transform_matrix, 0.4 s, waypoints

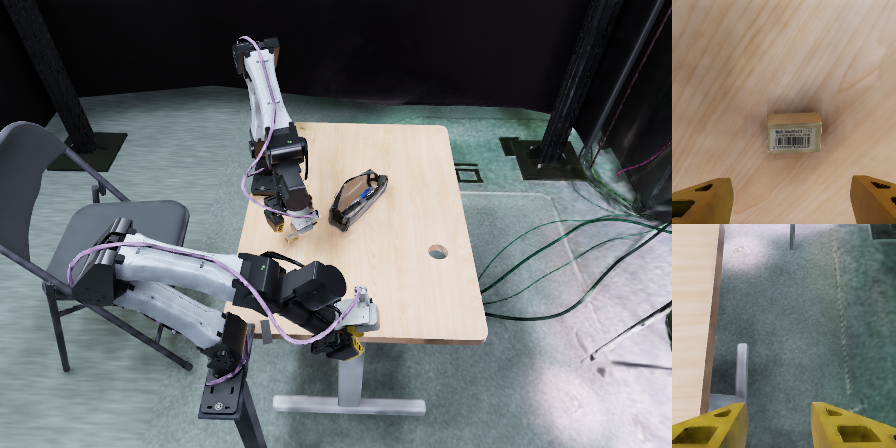R 265 -312 140, 69 0 -72, -1 -100 -1, 29. L 95 65 55, -1 0 -100, -80 -59 1, 54. Camera 241 -775 953, -2 68 -73, 100 4 0
right matrix: 0.724 -0.006 0.690 0.265 -0.010 -1.000 0.002 -0.312 0.690 -0.008 -0.724 0.140; gripper: 0.029
left matrix: 0.594 -0.804 -0.009 0.095 -0.804 -0.594 0.001 0.065 -0.006 0.007 -1.000 0.055; gripper: 0.054

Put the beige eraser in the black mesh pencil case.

right matrix: 0.724 -0.006 0.690 0.265 -0.010 -1.000 0.002 -0.312 0.690 -0.009 -0.724 0.139; gripper: 0.030
left matrix: 0.581 -0.814 -0.016 0.095 -0.814 -0.581 0.011 0.063 -0.018 0.006 -1.000 0.027
